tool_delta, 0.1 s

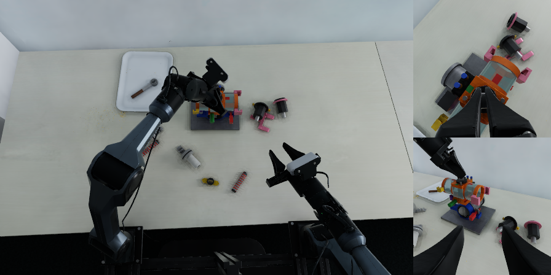R 217 786 243, -44 25 86, 89 1 45, 41. L 44 801 433, 48 79 38, 61 0 -79, 8. Camera 993, 1 94 34, 100 -1 0

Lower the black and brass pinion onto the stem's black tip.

R500500500500500500501 L490500508498496499492
